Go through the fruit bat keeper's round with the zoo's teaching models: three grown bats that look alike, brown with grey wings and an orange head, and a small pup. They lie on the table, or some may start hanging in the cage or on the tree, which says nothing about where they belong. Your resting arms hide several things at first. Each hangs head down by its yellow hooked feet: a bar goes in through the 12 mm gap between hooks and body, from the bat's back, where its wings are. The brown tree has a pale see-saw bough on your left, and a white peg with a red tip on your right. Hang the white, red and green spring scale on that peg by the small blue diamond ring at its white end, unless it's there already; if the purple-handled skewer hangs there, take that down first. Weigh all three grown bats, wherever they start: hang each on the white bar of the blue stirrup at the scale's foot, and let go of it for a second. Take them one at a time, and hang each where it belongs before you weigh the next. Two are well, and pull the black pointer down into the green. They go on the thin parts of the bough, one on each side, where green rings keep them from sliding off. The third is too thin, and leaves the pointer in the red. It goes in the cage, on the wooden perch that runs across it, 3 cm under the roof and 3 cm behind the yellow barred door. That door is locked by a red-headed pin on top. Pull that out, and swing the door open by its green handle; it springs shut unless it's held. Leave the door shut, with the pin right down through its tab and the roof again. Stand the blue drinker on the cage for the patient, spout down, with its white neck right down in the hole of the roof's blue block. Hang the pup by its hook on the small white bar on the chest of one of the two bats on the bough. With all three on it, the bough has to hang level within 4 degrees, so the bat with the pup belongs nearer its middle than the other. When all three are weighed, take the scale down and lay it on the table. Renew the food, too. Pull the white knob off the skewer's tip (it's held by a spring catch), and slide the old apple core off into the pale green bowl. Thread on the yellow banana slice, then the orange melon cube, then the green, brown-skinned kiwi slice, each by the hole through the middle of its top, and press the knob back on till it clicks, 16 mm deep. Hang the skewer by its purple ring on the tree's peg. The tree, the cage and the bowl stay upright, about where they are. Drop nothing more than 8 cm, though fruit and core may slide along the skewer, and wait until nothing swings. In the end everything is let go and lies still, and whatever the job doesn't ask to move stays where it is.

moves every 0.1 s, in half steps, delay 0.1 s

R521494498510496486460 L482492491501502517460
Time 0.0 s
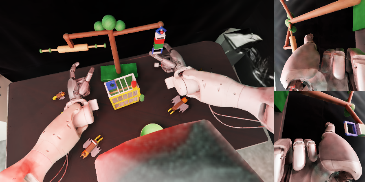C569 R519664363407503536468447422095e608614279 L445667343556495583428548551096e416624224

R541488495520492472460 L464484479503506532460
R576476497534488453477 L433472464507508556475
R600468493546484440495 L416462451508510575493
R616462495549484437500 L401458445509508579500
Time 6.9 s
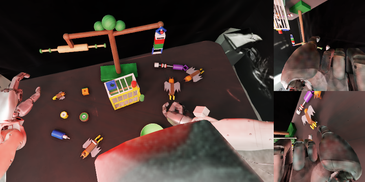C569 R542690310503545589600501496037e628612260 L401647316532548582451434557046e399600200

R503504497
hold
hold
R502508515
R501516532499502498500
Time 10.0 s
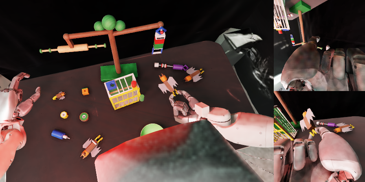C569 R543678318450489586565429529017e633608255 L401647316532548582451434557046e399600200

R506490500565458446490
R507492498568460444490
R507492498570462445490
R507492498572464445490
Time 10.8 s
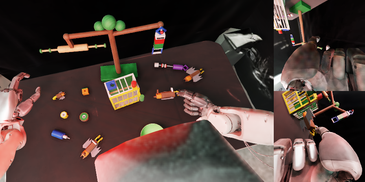C569 R546675317403495524491417446017e634605256 L401647316532548582451434557046e399600200

R507492498575470448490
R509494496575472448490
R509494496574472450490
R509496498564476458490
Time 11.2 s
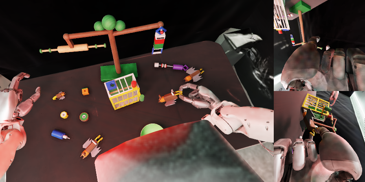C569 R548674316405529506485472405017e634603256 L401647316532548582451434557046e399600200

R508496500553480465490
R504498499536486475490
R504498499523492486490
R502498499510498494490e505504491
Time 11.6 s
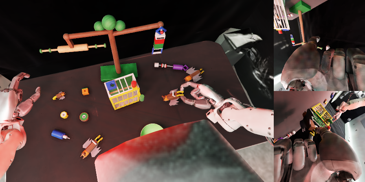C569 R549674315410542507492497400017e635602256 L401647316532548582451434557046e399600200

Re503506490
R501504496
hold
hold
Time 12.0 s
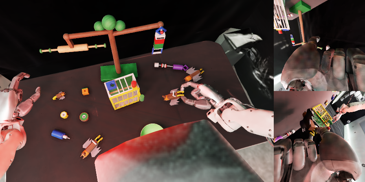C569 R549674315410543507491498400017e635603255 L401647316532548582451434557046e399600200

R502518501498498499505
R502536501
R502536499499498498500
R504530499499496496500
R512524503499490489500
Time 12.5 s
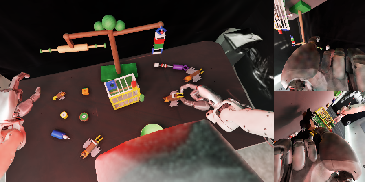C569 R550680316411544505493498400017e633605257 L401647316532548582451434557046e399600200

R517524505497486481500
R521520508500486479500
R520518510500486479500
R520518512500486479500
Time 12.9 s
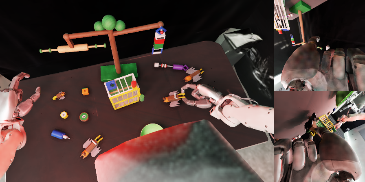C569 R554685317418557495504497400017e633604258 L401647316532548582451434557046e399600200

R519518514502486480500
R515520513504486478500
R513522512504486478500
R511522513504486480500
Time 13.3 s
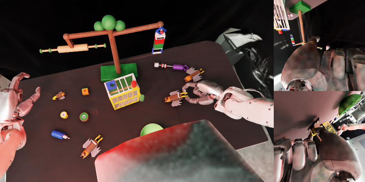C569 R558690320431571488515498401015e632603260 L401647316532548582451434557046e399600200

R508524515504486480500
R504524514504486478500
R503524513506486479500
R501520513505488483500
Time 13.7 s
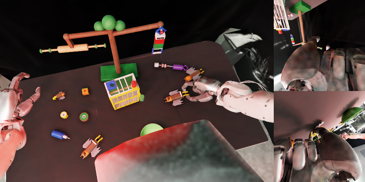C569 R559695323443581484524498403012e630604262 L401647316532548582451434557046e399600200

R501518511504488485500
R500510506502494492500
hold
hold
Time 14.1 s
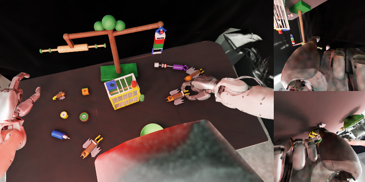C569 R559697324449585483529498404010e628604265 L401647316532548582451434557046e399600200

hold
R498500499500500500535
R498500499500500500535
R500500500500500500516
